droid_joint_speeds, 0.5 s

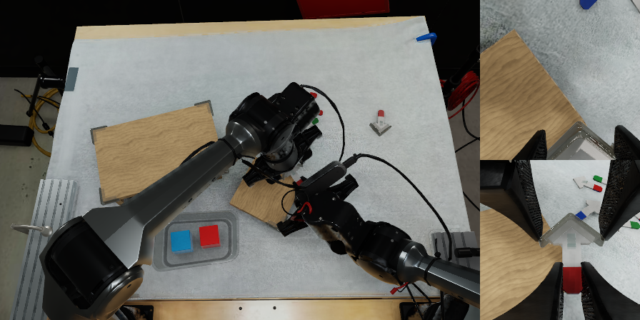R joints 54 71 -25 1 25 -11, 245 -55 103, 74 28 -61, 51 -83 24, 12. L joints -44 103 -83 62 6 -86, 283 -31 109, 8 -25 -97, 52 -82 25, 44. Camera 18 48 837, 36 2 -93, -1 -100 -2

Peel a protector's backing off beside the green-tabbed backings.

[0.12, -0.27, 0.15, 0.16, 0.10, 0.09, 1.00, -0.02, 0.00, 0.00, 0.01, 0.01, -0.01, 0.99]
